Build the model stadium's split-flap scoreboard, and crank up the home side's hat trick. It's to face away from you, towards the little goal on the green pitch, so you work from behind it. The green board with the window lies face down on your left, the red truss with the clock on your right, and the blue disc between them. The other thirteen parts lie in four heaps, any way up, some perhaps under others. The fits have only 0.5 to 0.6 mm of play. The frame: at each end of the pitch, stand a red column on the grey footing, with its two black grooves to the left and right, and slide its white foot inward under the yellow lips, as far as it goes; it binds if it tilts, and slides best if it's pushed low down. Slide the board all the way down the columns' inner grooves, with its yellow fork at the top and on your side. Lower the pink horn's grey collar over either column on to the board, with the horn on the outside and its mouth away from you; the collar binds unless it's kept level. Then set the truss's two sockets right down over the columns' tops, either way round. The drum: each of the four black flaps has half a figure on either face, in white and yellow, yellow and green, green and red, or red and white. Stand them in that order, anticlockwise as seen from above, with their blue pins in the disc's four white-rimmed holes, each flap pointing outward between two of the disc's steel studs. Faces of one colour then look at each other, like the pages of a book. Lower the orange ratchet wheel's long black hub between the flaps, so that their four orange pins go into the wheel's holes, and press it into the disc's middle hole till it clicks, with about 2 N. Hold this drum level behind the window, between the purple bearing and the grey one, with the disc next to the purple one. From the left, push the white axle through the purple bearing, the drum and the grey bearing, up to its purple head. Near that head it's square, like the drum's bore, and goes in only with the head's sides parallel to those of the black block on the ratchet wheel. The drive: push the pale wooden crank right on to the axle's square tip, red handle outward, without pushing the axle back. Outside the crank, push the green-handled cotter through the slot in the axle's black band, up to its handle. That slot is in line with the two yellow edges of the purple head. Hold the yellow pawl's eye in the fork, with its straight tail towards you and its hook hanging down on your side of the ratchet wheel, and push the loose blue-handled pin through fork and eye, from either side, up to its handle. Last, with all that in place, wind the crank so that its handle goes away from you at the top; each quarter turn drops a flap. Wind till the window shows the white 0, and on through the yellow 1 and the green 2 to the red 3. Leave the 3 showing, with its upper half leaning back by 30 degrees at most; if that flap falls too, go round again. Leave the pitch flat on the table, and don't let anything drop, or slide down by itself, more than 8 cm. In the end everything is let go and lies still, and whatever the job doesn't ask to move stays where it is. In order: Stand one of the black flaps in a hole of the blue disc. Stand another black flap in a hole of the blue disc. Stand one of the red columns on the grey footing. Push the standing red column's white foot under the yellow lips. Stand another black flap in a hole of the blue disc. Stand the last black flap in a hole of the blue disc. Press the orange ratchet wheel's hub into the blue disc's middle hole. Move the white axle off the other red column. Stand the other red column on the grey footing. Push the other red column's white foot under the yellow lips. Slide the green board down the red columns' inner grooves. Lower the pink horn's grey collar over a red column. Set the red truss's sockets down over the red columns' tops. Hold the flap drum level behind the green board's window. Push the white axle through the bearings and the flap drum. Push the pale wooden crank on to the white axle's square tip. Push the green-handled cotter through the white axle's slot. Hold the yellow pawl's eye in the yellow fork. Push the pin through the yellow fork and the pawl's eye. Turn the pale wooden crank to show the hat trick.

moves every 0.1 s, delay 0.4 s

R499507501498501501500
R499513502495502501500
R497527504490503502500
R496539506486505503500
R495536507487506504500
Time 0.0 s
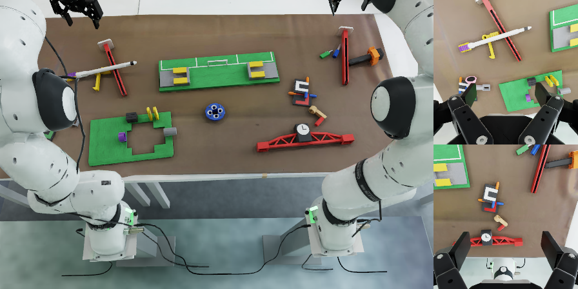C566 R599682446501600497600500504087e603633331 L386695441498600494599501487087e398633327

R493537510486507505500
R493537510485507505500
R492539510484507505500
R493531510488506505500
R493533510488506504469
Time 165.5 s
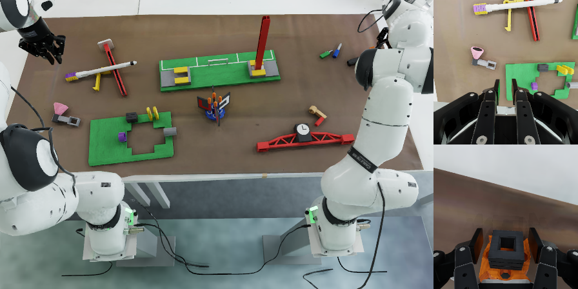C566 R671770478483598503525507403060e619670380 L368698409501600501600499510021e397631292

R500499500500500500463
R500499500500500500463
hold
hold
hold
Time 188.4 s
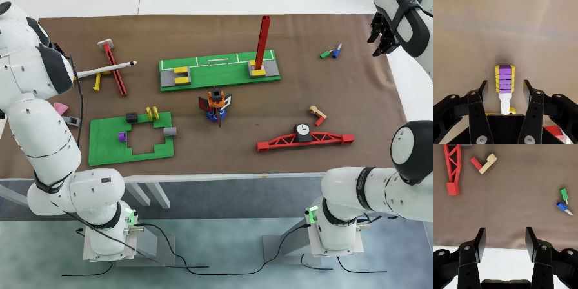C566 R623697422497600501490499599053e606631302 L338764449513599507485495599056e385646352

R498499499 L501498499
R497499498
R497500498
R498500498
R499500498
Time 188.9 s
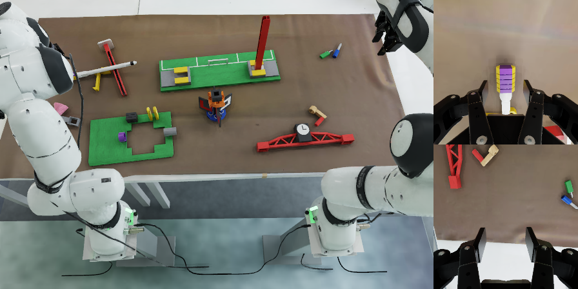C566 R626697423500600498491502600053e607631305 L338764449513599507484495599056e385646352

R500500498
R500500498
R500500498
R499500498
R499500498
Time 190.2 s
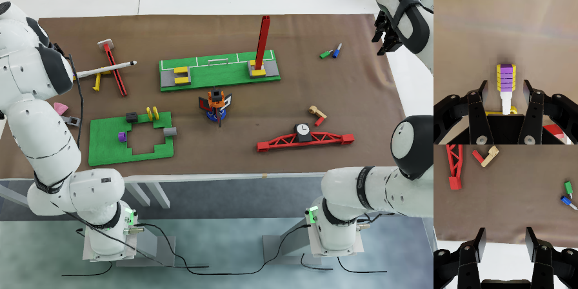C566 R626697422499600499491501600053e607631304 L339764449513599508484495599056e385645351

L500503500
L500506501
L501512501
L502517502
L501517503
L500519504
L499518505
L499518505
L499517505
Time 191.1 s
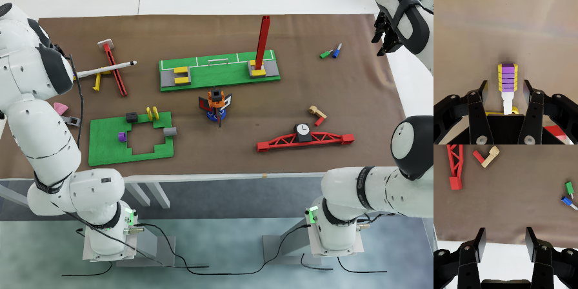C566 R625697422499600498491501600053e607631304 L340765448513599507485495599056e385645352

L499516505
L499516505
L498514505
L498512505
L497511505
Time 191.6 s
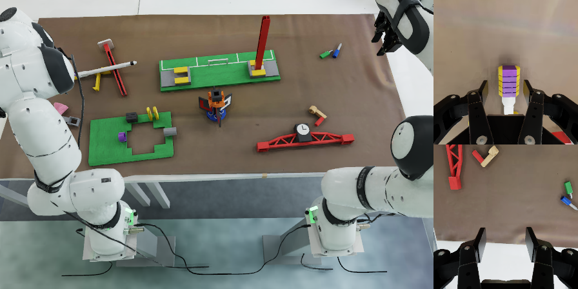C566 R626697422499600499491501600053e607631304 L340769448513599507484495599056e385646353

L497509505
L497508505
L497507505
L498507505
L498506504
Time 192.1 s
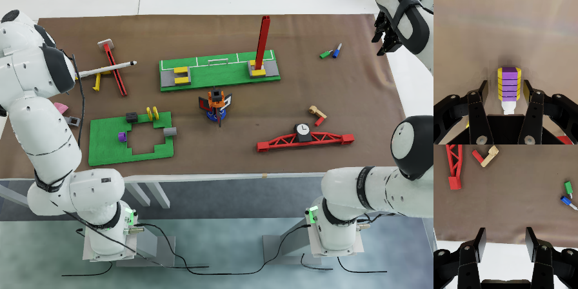C566 R626697422499600499491501600053e607631304 L341772448513599507484495599056e385647354

L498505504
L499502503
L499500503
L499498503
L500498502
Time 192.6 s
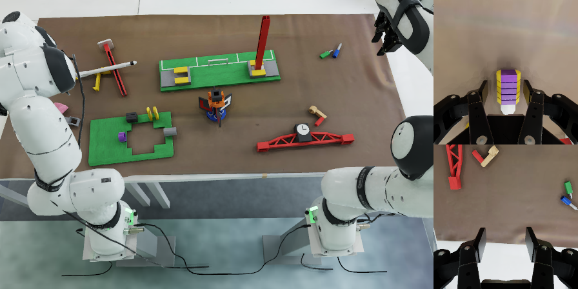C566 R626697422499600499491501600053e607631304 L340773449513599507484495599056e385648355

hold
hold
hold
hold
hold
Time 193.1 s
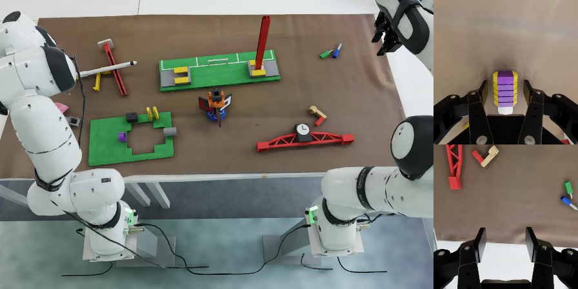C566 R626697422499600499491501600053e607631304 L340774450513599508484494599056e384649356

L500500499500499500460
L500500499500499500460
L500500499500500500460
L500500498500500500461
L500500498500500500466
L500500498500500500466
L500500498500500500466
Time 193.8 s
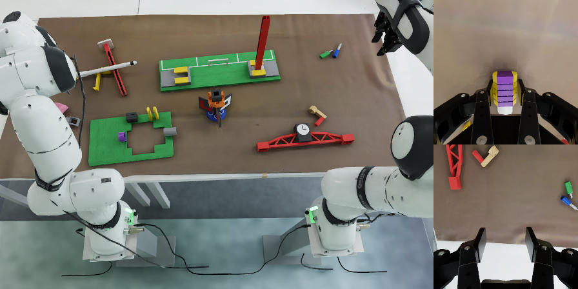C566 R626697422499600499491501600053e607631304 L340774450513599508484494599036e384649356

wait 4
L500497499
L500495499
L498484500499498500490
L497473502
L491455509498493502490
L486440516497489504490
L476439527495484506490
L469444534494480508490
L464470538493478509490
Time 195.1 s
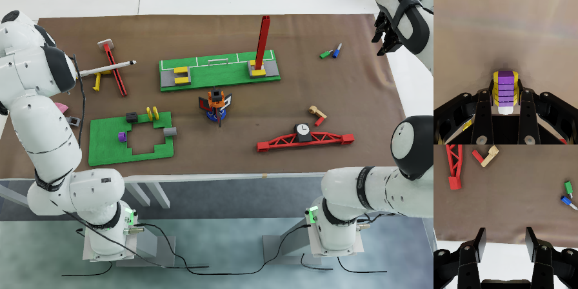C566 R626697422499600499491501600053e607631304 L340772450513599508483495598034e384648356

L462495539493478510490
L465514536493481509490
L469526531494485509490
L474526525495489508490
L478520520496491507490
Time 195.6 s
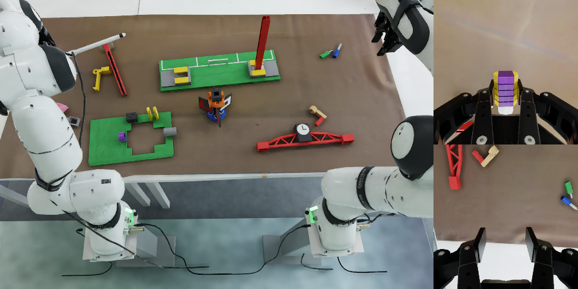C566 R626697422499600499491501600053e607631304 L333753458509599506463498593034e385649356

L482513516497492506490
L484508513497493505490
L486504509498495505490
L487503507498496504490
L488503506498496504490
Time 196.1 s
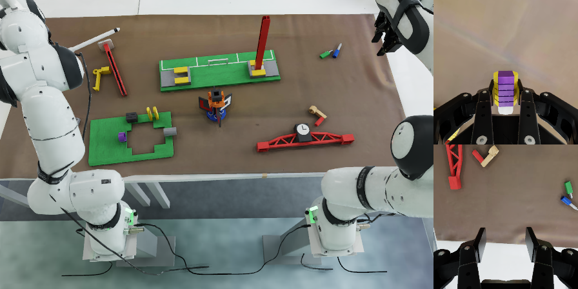C566 R626697422499600499491501600053e607631304 L325762467503600502449500586034e382660367

L488504506498496504490
L488505506498496504490
L489504506498496504490
L490502505499497503490
L491499504499498503490
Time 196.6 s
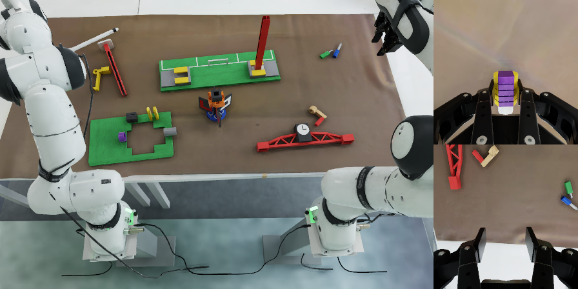C566 R626697422499600499491501600053e607631304 L323766469501600501445500583034e382664370

L491497503499498503490
L491496503499498503490
L491496503499498503490
L492497502499499503490
L494499501
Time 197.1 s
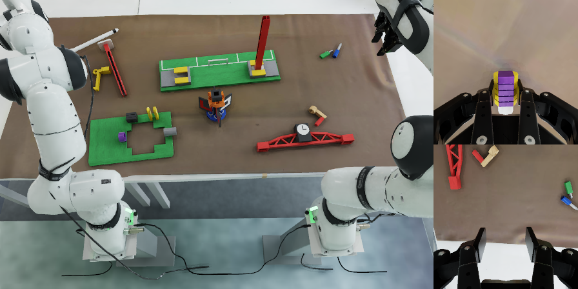C566 R626697422499600499491501600053e607631304 L322768470500600500444500583034e381666372

L497500500
hold
hold
hold
hold
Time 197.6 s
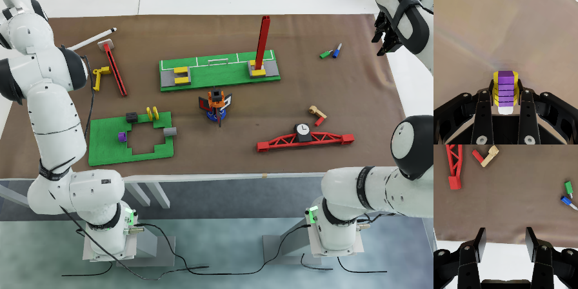C566 R626697422499600499491501600053e607631304 L320767471497600499442499582034e381667372

hold
L500502500
L500505500
L500509500501499500490
L500513501
L501512501
L501512502
L501511503
L502511503503500500490
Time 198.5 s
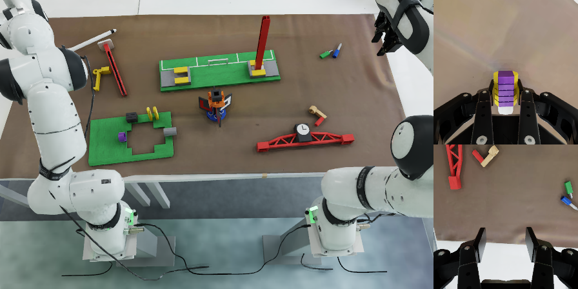C566 R626697422499600499491501600053e607631304 L320768470497600498442500582034e381668372

L502510503503500500490
L503510502503500500490
L504508502
L504507501
L505505502
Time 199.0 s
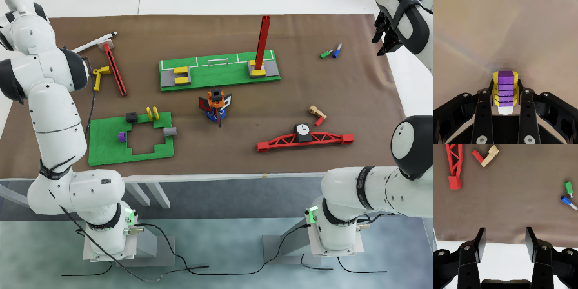C566 R626697422499600499491501600053e607631304 L319772470496600498442499581034e381669373

L505505501
L505505501
L505505501
L505505501
L505505501
L505504501
L505502500
L505500499
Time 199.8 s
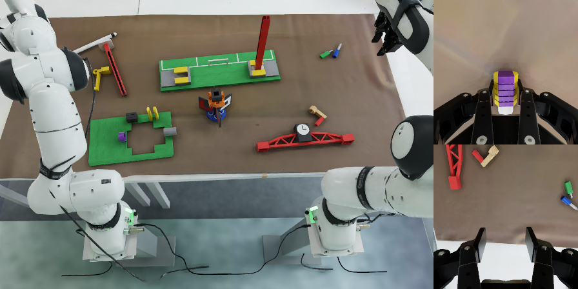C566 R626697422499600499491501600053e607631304 L319773470495600498442499581034e381670374

L505500499
L504500500501500498516
L503500500500500499516
L501500499500500500516
L499500499499500500511
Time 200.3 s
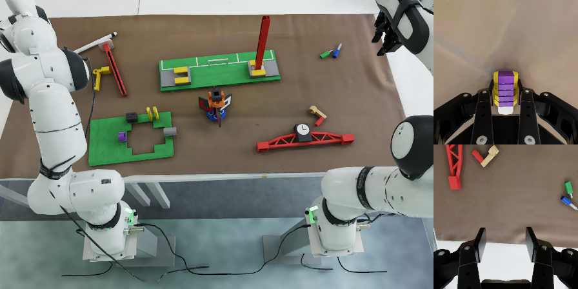C566 R626697422499600499491501600053e607631304 L319774471495600500442497581034e381670374

L497497499
L497496499
L497490499
L497484499
L499471499499502501500
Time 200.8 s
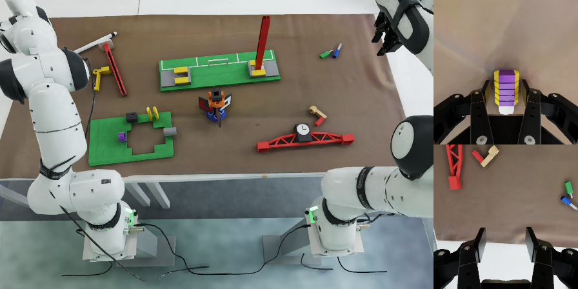C566 R626697422499600499491501600053e607631304 L320775471496600500442497581050e381669373

L501459499499503501500
L509452497500510502500
L516449495500517503500
L527456492501527505500
L537465488502535506500
L544475487503541507500
L547482486504544508500
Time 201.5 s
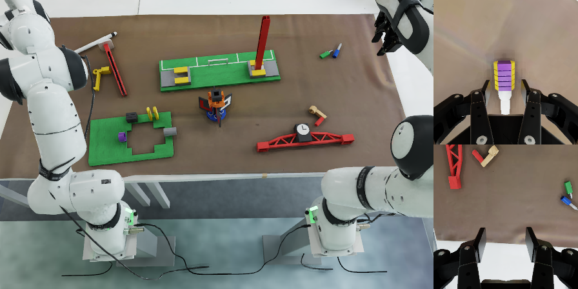C566 R626697422499600499491501600053e607631304 L321766473496600503445495583050e382665371

L548487485504545510492
L547489485504545511492
L547493485504545513493
L546495486504546514500
L545499488504545515500
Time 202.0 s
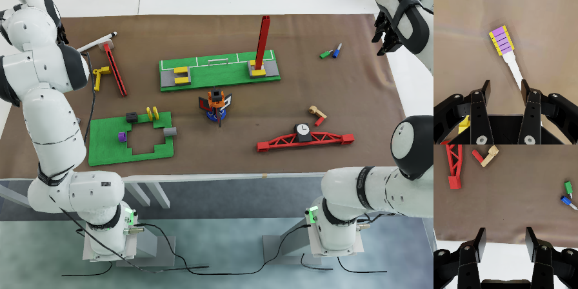C566 R626697422499600499491501600053e607631304 L337756475493599512487487598050e389654363

L545501489504545515500
L544505490503545516500
L544508491503545518500
L539509493503540517500
L535509495502536516500
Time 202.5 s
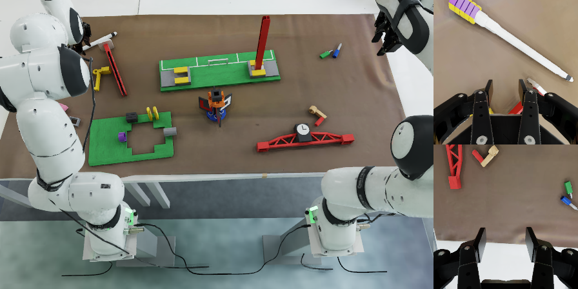C566 R626697422499600499491501600053e607631304 L358756473489596524544483588042e394646354

L524506496501528513500
L514502498501521511500
L503497500501513508500
L496493502500508506500
L492492502500504504500
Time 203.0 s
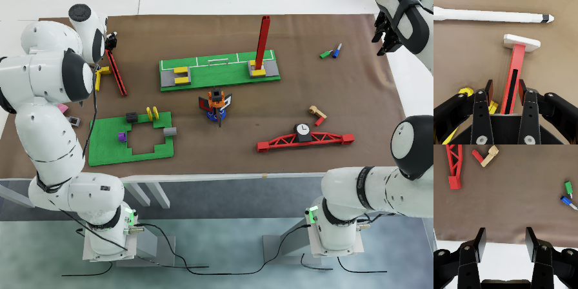C566 R626697422499600499491501600053e607631304 L377763472487593534584492554042e398643351

L491491503500503504500
L491491503500502504500
L491491503500502503500
L492492502
L493494502
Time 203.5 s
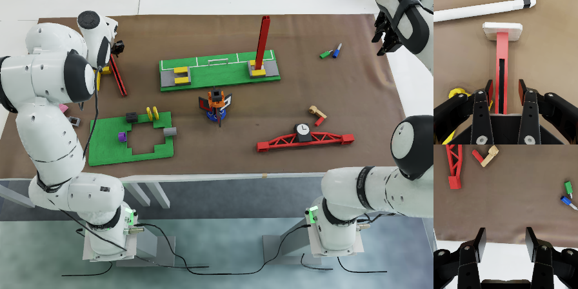C566 R626697422499600499491501600053e607631304 L381765471487592537591496542042e399643350

L496497501
L498500500
hold
hold
L500501502
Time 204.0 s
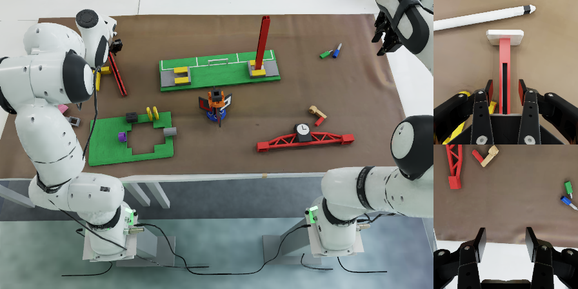C566 R626697422499600499491501600053e607631304 L379762471486591538592498540042e399643350

L501501502
L501501502
L501501502
L501502502
L501502501
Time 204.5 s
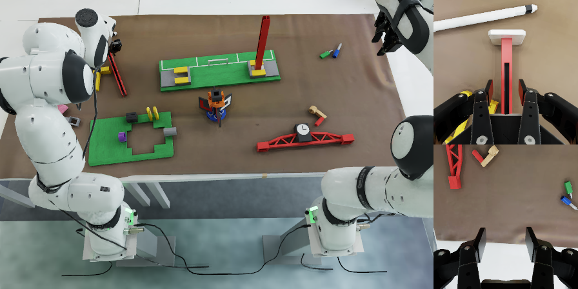C566 R626697422499600499491501600053e607631304 L379762471485592537592499540042e399642349

L500502501
L500502501
L500502501
L500502501
L500502501
L500502501
L500502501
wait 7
L500502502
L499505503
L499510505
L498515507
L498513507
L497513508
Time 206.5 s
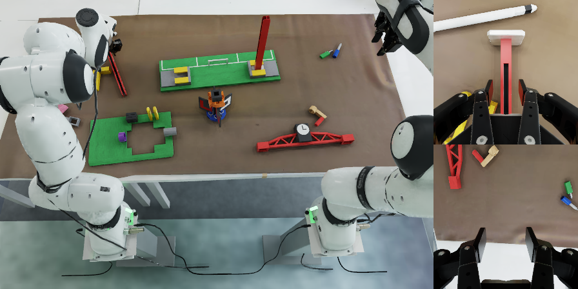C566 R626697422499600499491501600053e607631304 L379763472485592537592499540042e399643350

L497511508
L496510507
L496509506
L496509506
L497509506
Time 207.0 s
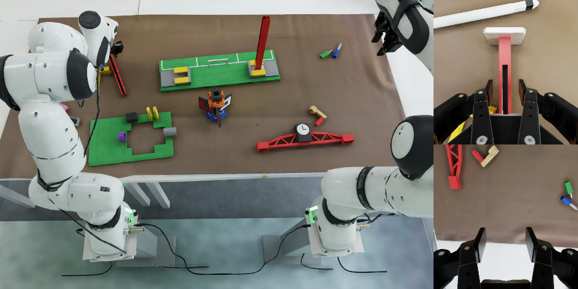C566 R626697422499600499491501600053e607631304 L379767473485592536592499540042e399645353

L497507505
L498505504
L498504504
L498502503
L498500502
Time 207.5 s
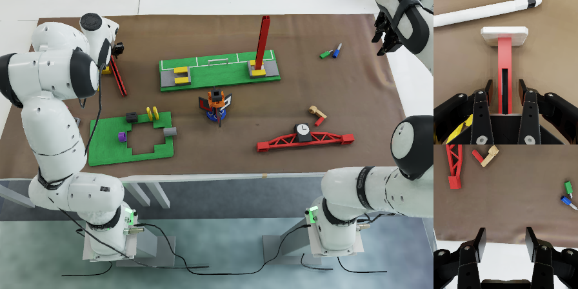C566 R626697422499600499491501600053e607631304 L378771475485592536592500540042e399647356

L498500502
L498499501
hold
hold
hold
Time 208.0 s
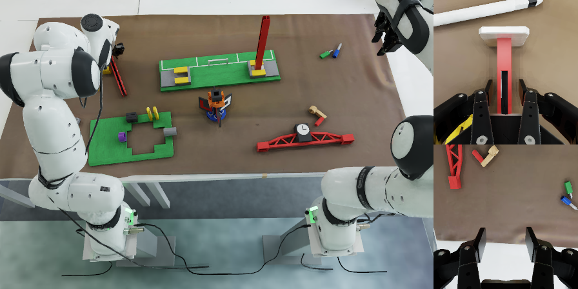C566 R626697422499600499491501600053e607631304 L378772475484592536592500540042e399648357

L502501500
L503501499
L502501499
hold
hold
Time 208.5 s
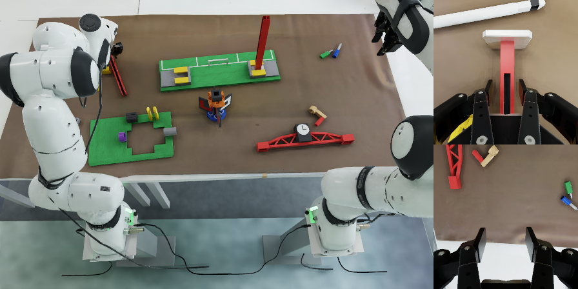C566 R626697422499600499491501600053e607631304 L377772476485592537591499541042e399648357

hold
hold
L500500499500500501460
L500500499500500501460
L500500499500500501460
L500500499500500501475
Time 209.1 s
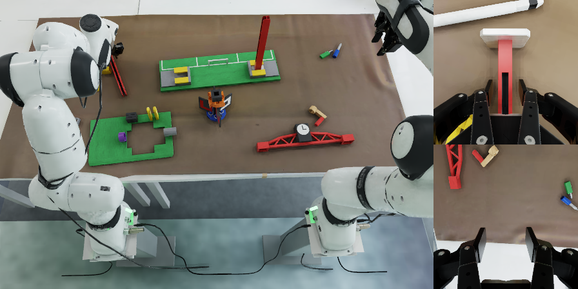C566 R626697422499600499491501600053e607631304 L378772476485592537592498540042e399648358

L500500499500500501481
L500500499500500501481
L500500499500500501481
hold
hold
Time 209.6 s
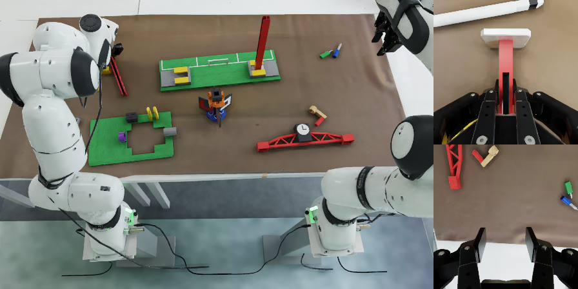C566 R626697422499600499491501600053e607631304 L378772476485592537592498540019e399648358

hold
hold
L499497499
L498494499
L502486498500497497490
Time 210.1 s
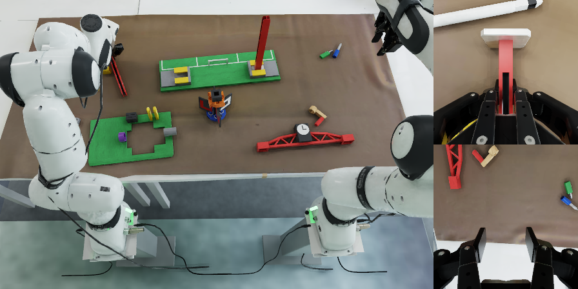C566 R626697422499600499491501600053e607631304 L378772476485592537592499540019e399648358

L506478496500496494490
L517467491500492486490
L527458486499488478490
L539454478498486470490
L546453473497484465490
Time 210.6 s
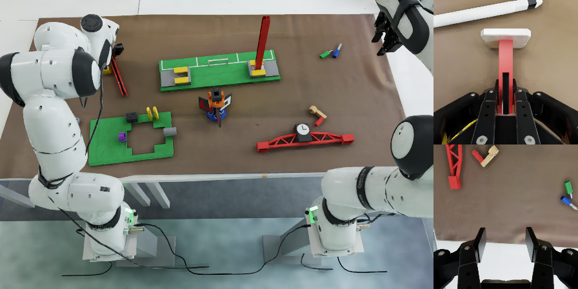C566 R626697422499600499491501600053e607631304 L378772476485591537592499540019e399648357

L550456469495483462490
L552460469494483461490
L553463470491483461490
L554465472490483461490
L555467474488484462490
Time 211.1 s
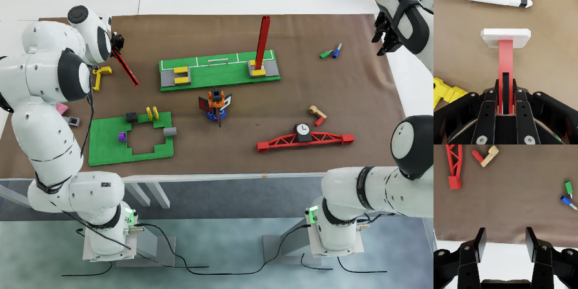C566 R626697422499600499491501600053e607631304 L389762473506593536577473557019e396643350

L556469475487484462490
L557471475484485462490
L557472476482485462490
L557473476479486462490
L556474478478487463490
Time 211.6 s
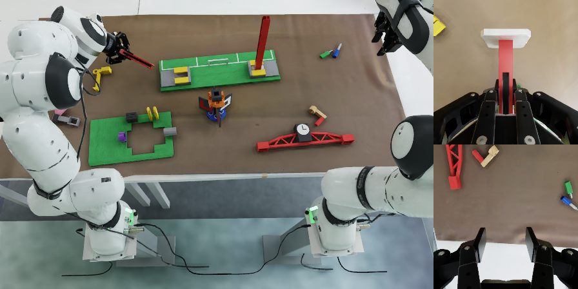C566 R626697422499600499491501600053e607631304 L407754463542586530542452577019e395639343

L556477480476489463490
L556481482475490464490
L552485486476492466490
L548487490478493469490
L538487496483495475490
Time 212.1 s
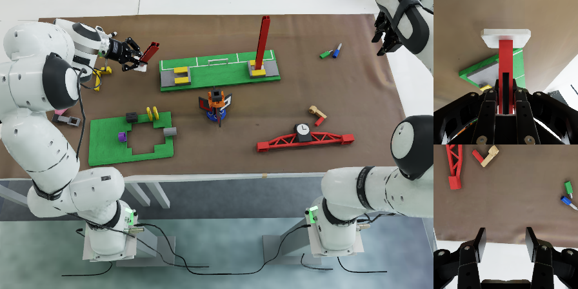C566 R626697422499600499491501600053e607631304 L426750453571567521505465593019e394639343

L530485500488497480490
L520483505494498486490
L514482508498498490490
L510482510501498492490
L510482510502499493490
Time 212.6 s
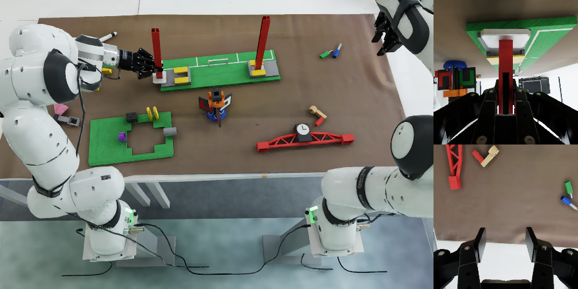C566 R626697422499600499491501600053e607631304 L442751445589544512489496599019e392642348

L510482510502499493490
L510482510502499493490
L507484510502499494490
L504488508502500496490
L501494505
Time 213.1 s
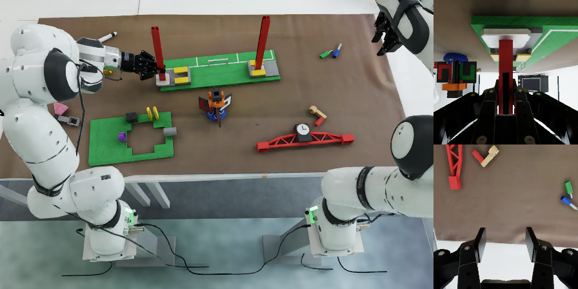C566 R626697422499600499491501600053e607631304 L444751444591540511488501599019e391643350

L500498502
hold
hold
hold
hold
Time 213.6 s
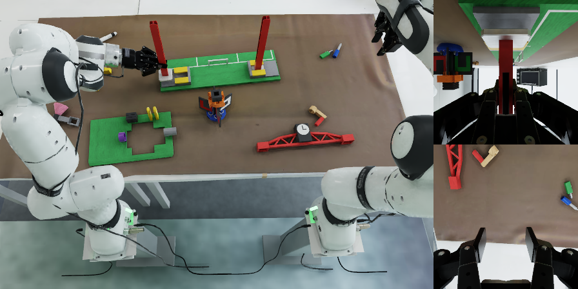C566 R626697422499600499491501600053e607631304 L446746447593535512487501599019e390643350

hold
L500502499
L500504499
L501507499
L501510499
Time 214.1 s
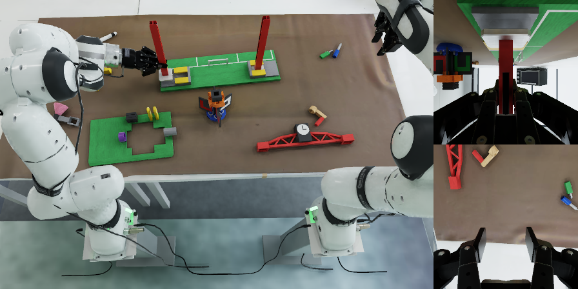C566 R626697422499600499491501600053e607631304 L446747447593535512487500599019e390644350

L501510499
L502511500
L502511501
L502509501
L502508502
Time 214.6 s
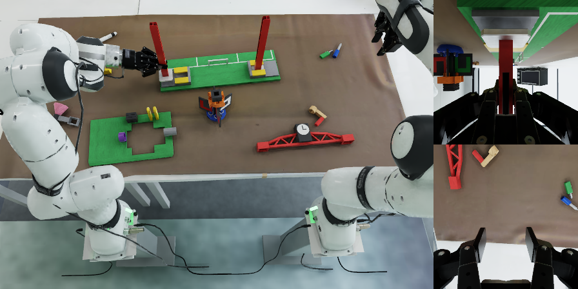C566 R626697422499600499491501600053e607631304 L446748447593535512488500599019e390644351

L502507502
L501505502
L501504503
L501504503
L501503503
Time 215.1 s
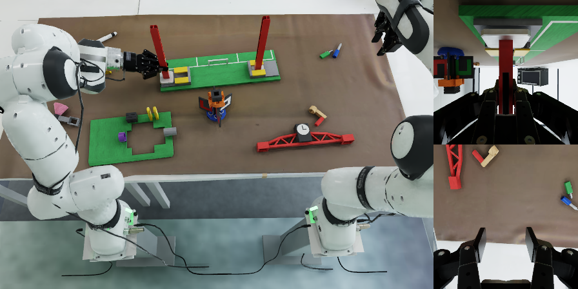C566 R626697422499600499491501600053e607631304 L446750446593534511488500599019e389645352

L501504503
L501503502
L501502501
hold
hold
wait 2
